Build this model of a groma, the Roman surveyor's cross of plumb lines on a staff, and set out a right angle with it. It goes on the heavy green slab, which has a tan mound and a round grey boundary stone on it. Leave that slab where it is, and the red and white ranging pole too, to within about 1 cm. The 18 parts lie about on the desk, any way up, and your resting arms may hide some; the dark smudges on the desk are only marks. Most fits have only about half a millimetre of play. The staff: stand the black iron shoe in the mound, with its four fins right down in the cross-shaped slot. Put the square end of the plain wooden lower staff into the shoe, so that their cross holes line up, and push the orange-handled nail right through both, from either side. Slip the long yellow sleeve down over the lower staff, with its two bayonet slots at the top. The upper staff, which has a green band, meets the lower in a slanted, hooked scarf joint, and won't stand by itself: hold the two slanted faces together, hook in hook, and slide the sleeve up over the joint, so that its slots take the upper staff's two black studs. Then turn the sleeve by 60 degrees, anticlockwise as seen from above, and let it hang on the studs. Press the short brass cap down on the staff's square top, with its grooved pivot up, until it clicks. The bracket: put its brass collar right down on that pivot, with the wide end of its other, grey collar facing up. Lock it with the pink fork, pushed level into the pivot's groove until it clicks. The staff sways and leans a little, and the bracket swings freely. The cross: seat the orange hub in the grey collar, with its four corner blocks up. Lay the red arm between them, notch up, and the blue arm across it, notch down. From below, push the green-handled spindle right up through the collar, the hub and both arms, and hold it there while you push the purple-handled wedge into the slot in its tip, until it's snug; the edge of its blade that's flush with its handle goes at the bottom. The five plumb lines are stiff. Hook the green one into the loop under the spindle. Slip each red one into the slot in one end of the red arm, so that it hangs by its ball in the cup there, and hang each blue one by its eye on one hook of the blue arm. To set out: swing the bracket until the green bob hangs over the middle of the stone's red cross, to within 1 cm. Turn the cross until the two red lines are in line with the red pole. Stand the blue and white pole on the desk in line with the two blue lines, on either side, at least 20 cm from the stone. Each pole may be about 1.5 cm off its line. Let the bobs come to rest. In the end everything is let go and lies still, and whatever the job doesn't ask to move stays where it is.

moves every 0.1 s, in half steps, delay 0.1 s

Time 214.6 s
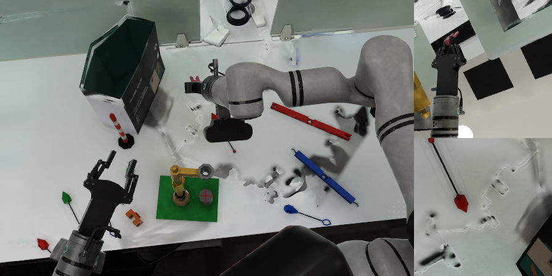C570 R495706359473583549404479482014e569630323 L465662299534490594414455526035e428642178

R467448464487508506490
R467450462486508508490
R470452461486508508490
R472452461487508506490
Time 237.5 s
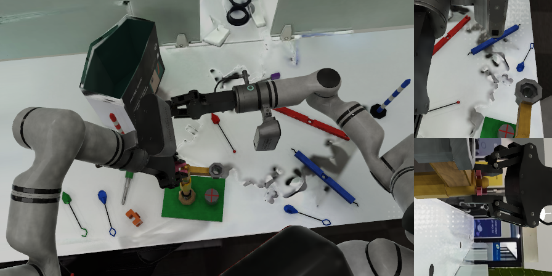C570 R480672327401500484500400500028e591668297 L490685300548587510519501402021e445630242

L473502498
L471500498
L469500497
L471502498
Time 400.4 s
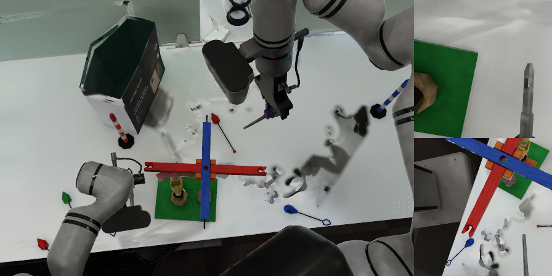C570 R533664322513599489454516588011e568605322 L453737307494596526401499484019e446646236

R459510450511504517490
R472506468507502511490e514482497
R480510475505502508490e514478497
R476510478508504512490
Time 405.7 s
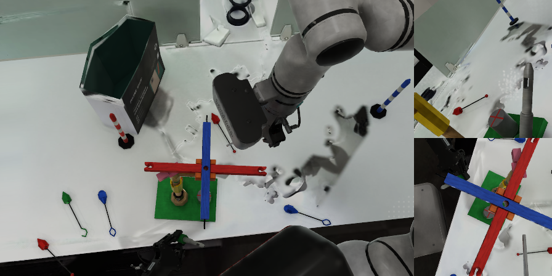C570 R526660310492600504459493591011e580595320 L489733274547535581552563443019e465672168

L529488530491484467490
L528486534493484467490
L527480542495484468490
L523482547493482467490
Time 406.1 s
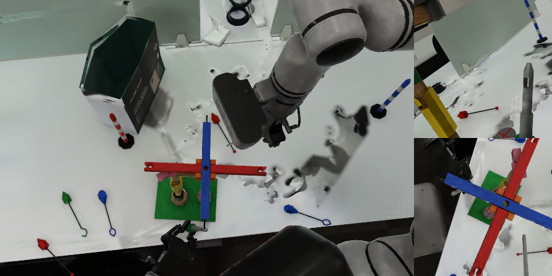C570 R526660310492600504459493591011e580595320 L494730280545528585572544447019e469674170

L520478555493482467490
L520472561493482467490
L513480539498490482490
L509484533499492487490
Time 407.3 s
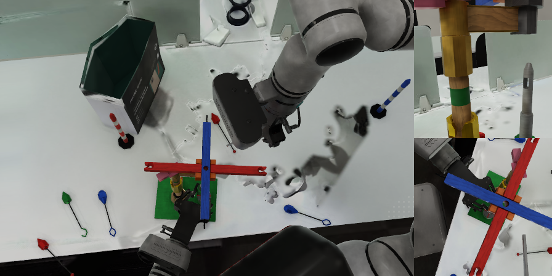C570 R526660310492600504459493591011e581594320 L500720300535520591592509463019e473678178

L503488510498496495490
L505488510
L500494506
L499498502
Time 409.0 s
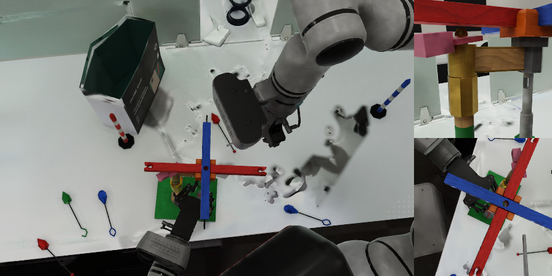C570 R526660310492600504459493591012e581594320 L501712301535517592593506464019e470677177

Le487496499
hold
hold
hold
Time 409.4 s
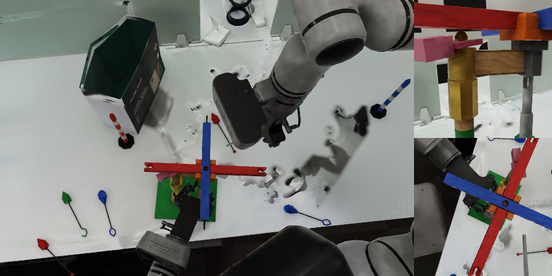C570 R526660310492600504459493591012e581594320 L501712301535517592593506464019e469676177

L502492501
L502482501
L500480500
L501482498
L501482498
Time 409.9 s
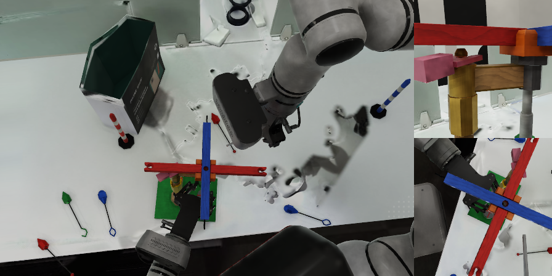C570 R526660310492600504459493591012e581594320 L501708301535517592593506464019e467676176

L501482498
L500482500
L502482501
L500490500
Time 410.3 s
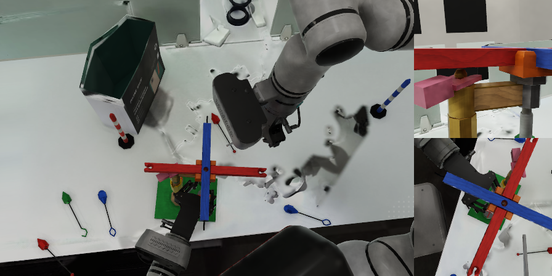C570 R526660310492600504459493591012e581594320 L502704301535517592593506464019e464674175

hold
hold
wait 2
L500492500
L500484500501500498490
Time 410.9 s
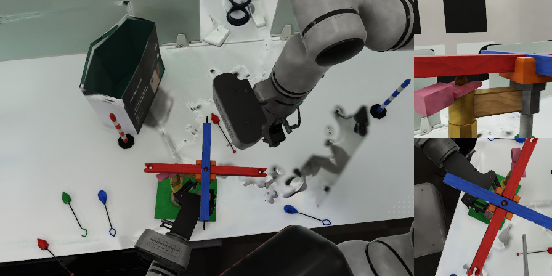C570 R526660310492600504459493591012e581594320 L502703301535517592593506464019e463674175

L500482500
L501484498
L503482499502500501490
L500482500
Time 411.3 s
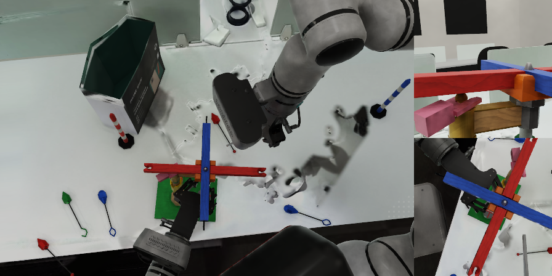C570 R526660310492600504459493591012e581594320 L502699301535516592593506464019e460673175

L500482500
L500482500503500499490
L500490500
L500496500
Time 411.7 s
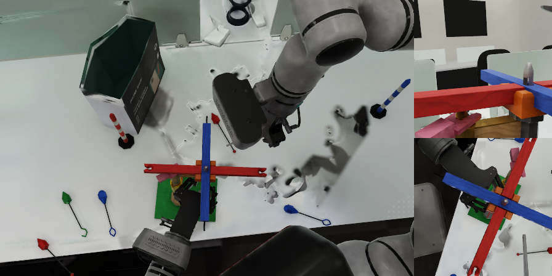C570 R526660310492600504459493591012e581594320 L502696301535516592593506463019e459672175

hold
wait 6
R493518495
R486536491
R486544486499500497490
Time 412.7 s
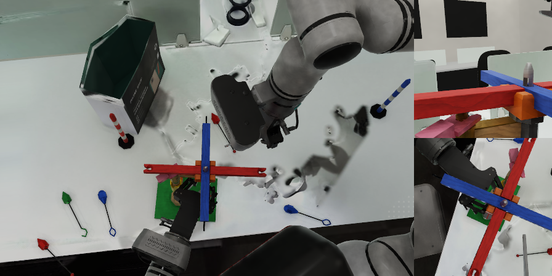C570 R525662310492600504459493591012e580594320 L502696301535515592593506464019e459672174

R486544486497502497490
R486540486
R488534487
R491528490499500497490
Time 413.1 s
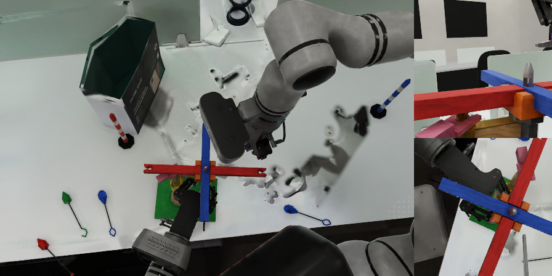C570 R522670307493600503460494592012e576598322 L502696301535515592593506464019e459672174

R496518494
R496514494
R493514495
R496516494
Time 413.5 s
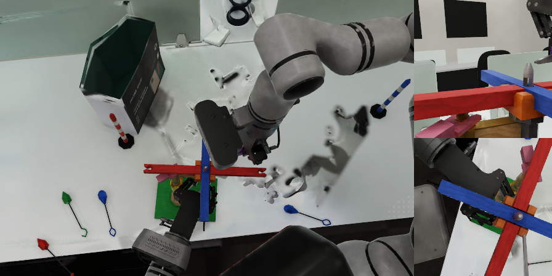C570 R521674306494600503461495592012e574600322 L502696301535515592593506464019e459672174

R496516494
R496516494498502499490
R496514494
R497510497
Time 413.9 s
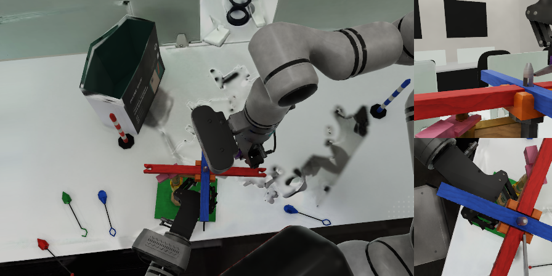C570 R520676305494600503461495592012e573602322 L502696301535515592593506464019e459672174

R499506497
hold
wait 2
R499502497
R493500495501500498490
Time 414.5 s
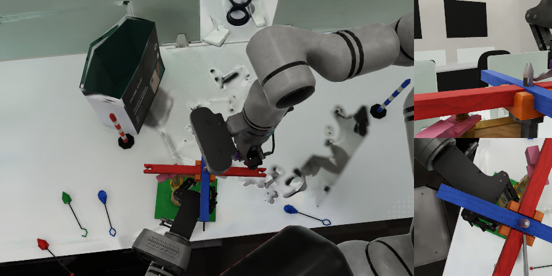C570 R520677305494600502461496592012e572602322 L502696301535515592593506464019e459672174

R493498495
R494498498
hold
hold
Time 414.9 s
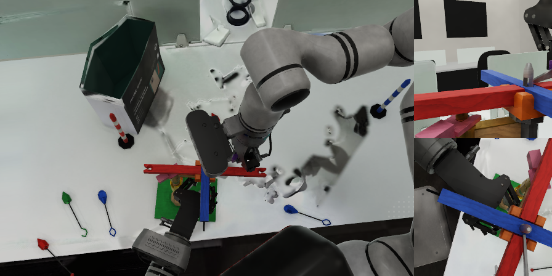C570 R519677304495600502461496592012e571602322 L502696301535515592593506464019e459672174

hold
hold
hold
R500498500503500499490
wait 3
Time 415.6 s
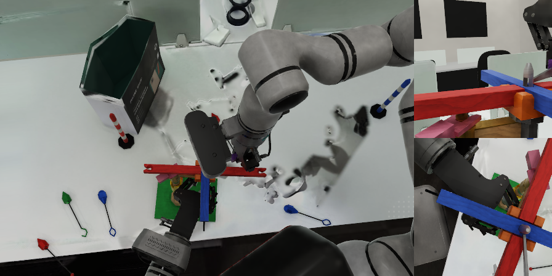C570 R518677304495600503461495592012e570602322 L502696301535515592593506464019e459672174

hold
R498500499
R496500499
R496500499
R496500499
R496500499
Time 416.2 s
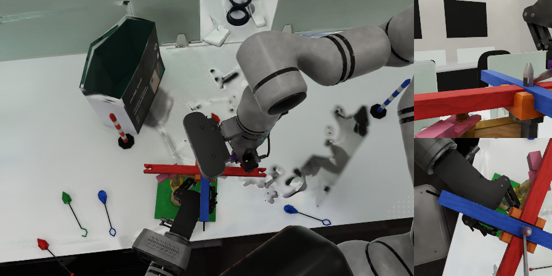C570 R518677304495600504461495592012e569602322 L502696301535515592593506464019e459672174

R496500499
R496500499
R494500498
hold
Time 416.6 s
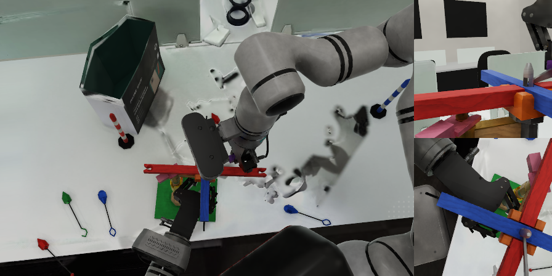C570 R517677304496600504461495592012e568602322 L502696301535515592593506464019e459672174

hold
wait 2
R494500498
R489500496
R488500493
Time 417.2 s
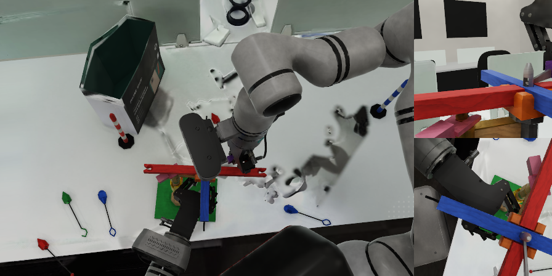C570 R516677303496600504461495592012e567602322 L502696301535515592593506464019e459672174

R485500494
R485500494
R487500495
R489500496
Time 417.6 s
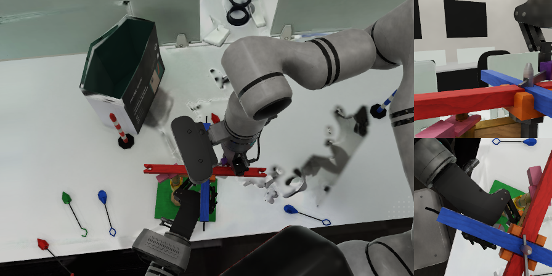C570 R514677302495600503461495592012e564602321 L502696301535515592593506464019e459672174

R489500496
R491500496
R494500498
R494500498
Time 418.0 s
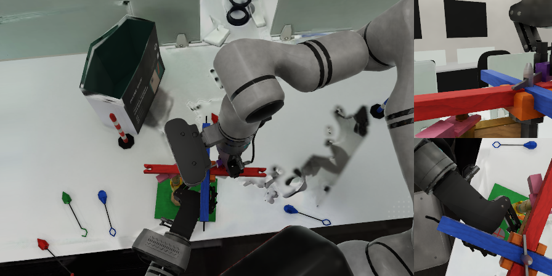C570 R511677301495600503461495592012e562602320 L502696301535515592593506464019e459672174

R494500498
R494500498
R494500498
R494500498
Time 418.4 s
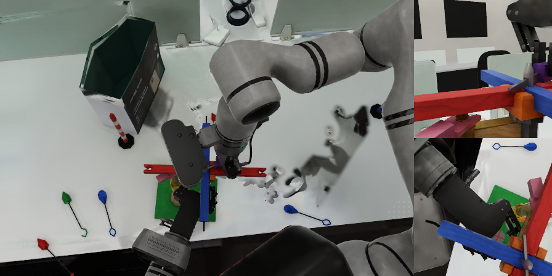C570 R510677301496600504461495592012e561602320 L502696301535515592593506464019e459672174

R493500497
R494500498
R497500497
R497502497
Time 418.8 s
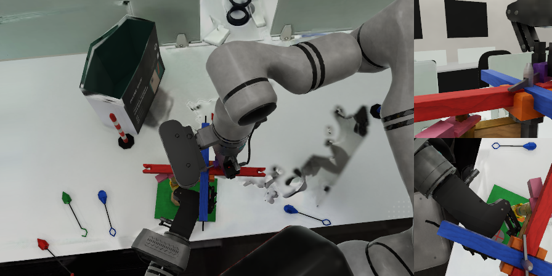C570 R510677301496600504461495592012e560602320 L502696301535515593593506464019e459672174

R496502499
R497500497
R497500497
R497502497
R496500499
R497500497
R497502497
R496500499
R497500497
R497502497
R498502499
R502500501
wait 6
R500500500500500500516 L498500499500500500516
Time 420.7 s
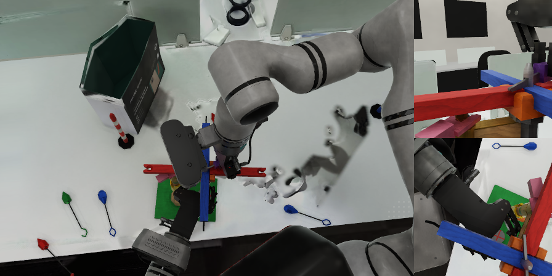C570 R510677301496600504461495592012e561602320 L502696301535515592593506464019e459672174

R500500500500500500516 L498500499500500500516
R500500500500500500513 L500500500500500500513
L496504500
L496504500
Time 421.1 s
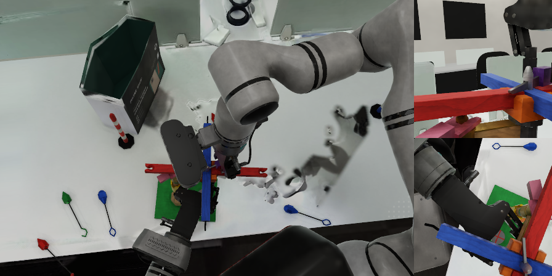C570 R510677301496600504461495592026e561602320 L503695301536514592593506463033e459672174

L496504500
L496504500
L496504500
L496504500
L496504500
L496502500
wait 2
R501480498 L492498482
R501460498 L484496464
R499450497 L479498454
R501450498 L479498454
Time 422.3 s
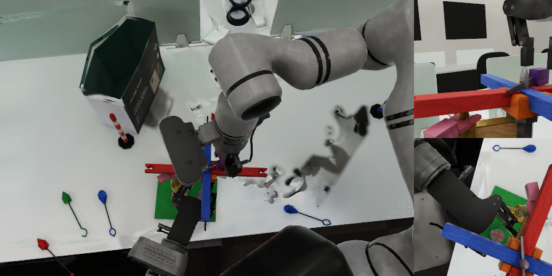C570 R511672300496600503461495592026e561600319 L501694296536514592593506463034e459670170

R500470500 L467520464488488498500
R500490500 L452544473476478495500
L468534483482484497500
L467530485484484498500
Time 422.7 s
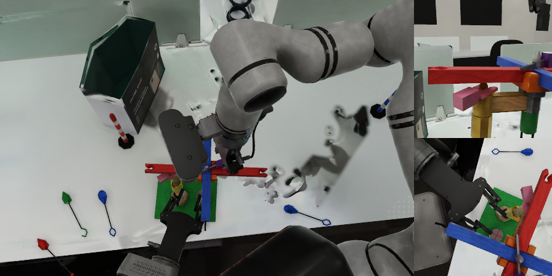C570 R511667300496600504461495592026e560597318 L495698290528521593596501471034e459667163

L456542481479480494500
L463536484482484495500
L461534485484484498500
L453538484481482495500
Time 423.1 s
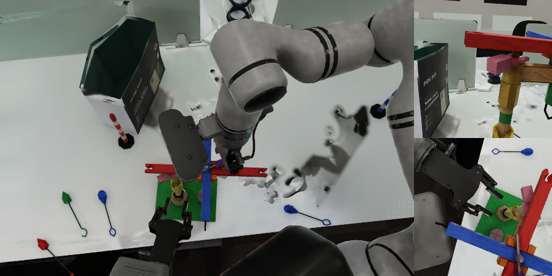C570 R511667300496600504461495592026e560597318 L486705287517533593599495484034e457664161

L452540486482484495500
L453536489484484498500
L444540489482482497500
L444540489482482495500
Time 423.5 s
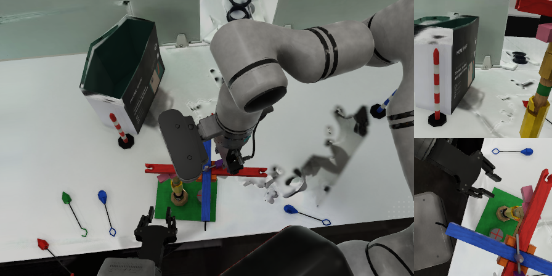C570 R511667300496600504461495592026e560597318 L476713284506545589600490498034e454663162

L443538491482484497500
L436540493482482497500e459488529
L434538494482482497500
L461524496489492502500
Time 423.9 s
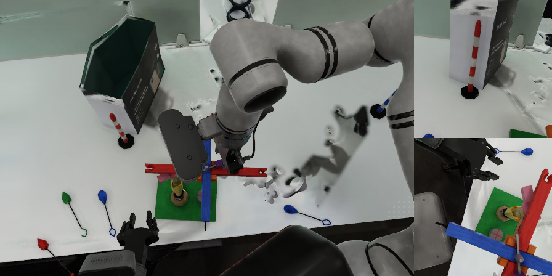C570 R511667300496600504461495592026e560597318 L463721282496556583598487513034e447661167

L460522498489492500500
L445532498484484498500
L430538497481482499500
L459520501489490500500
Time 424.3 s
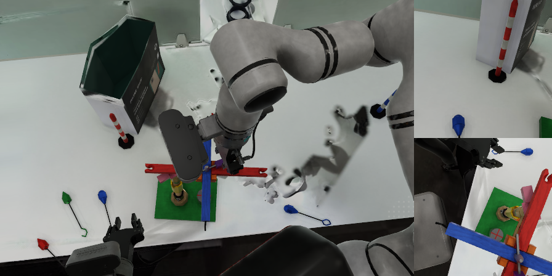C570 R511667300496600504461495592026e560597318 L455727281491564577597488522034e442659172

L455520500489490502500
L444530500484484498500
L429532501481482499500
L458516503489490500500
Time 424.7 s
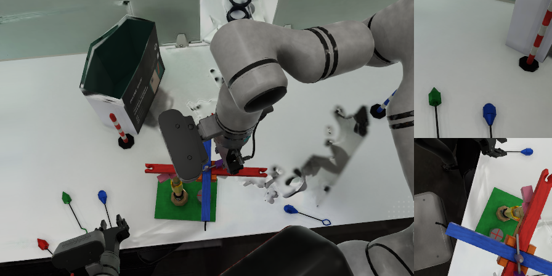C570 R511667300496600504461495592026e560597318 L443734281483573567593490534034e437657180

L458516503489490500500
L445528498484484498500
L436526499483484500500
L460514504491490501500
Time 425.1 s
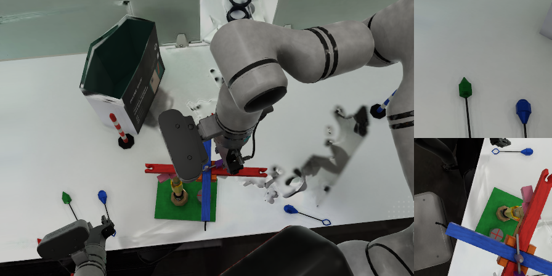C570 R511667300496600504461495592026e560597318 L433739281478579557590493544034e433655188

L467512502491492501500
L468516499490490498500
L470512501492492499500
L476510502494494500500
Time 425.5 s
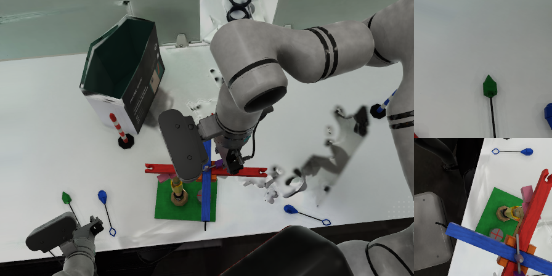C570 R511667300496600504461495592026e560597318 L426742281475583549586496550034e432653194

L480508501496496500500
L485506501496496500500
L487506501496496500500
L487506501496496500500
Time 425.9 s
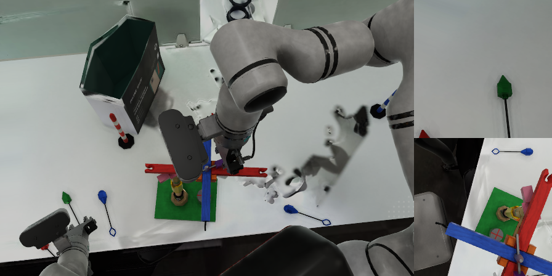C570 R511667300496600504461495592026e560597318 L422743281473585546585498553034e431652196

L487508501496496499500
L487506499496496499500
L493502502
hold
